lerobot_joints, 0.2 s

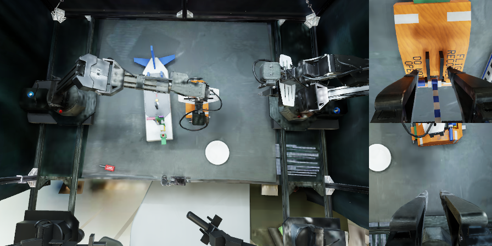R joints 1 -50 41 -1 70 3, -4 -262 257, 0 48 -88, 100 0 0, 17. L joints -2 41 -27 12 76 82, 31 -63 66, 20 0 -98, -5 100 -1, 41. Camera -248 -16 963, 18 0 -98, 3 -100 0
{"right_j1.pos": 1.3, "right_j2.pos": -50.3, "right_j3.pos": 40.8, "right_j4.pos": -1.0, "right_j5.pos": 69.6, "right_j6.pos": 2.6, "right_grip.pos": 26, "left_j1.pos": -2.3, "left_j2.pos": 41.2, "left_j3.pos": -26.8, "left_j4.pos": 11.8, "left_j5.pos": 76.0, "left_j6.pos": 81.6, "left_grip.pos": 63}

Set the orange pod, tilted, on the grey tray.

{"right_j1.pos": 1.3, "right_j2.pos": -50.3, "right_j3.pos": 40.8, "right_j4.pos": -1.0, "right_j5.pos": 69.6, "right_j6.pos": 2.6, "right_grip.pos": 25, "left_j1.pos": -1.4, "left_j2.pos": 40.6, "left_j3.pos": -26.4, "left_j4.pos": 11.5, "left_j5.pos": 75.4, "left_j6.pos": 81.3, "left_grip.pos": 65}
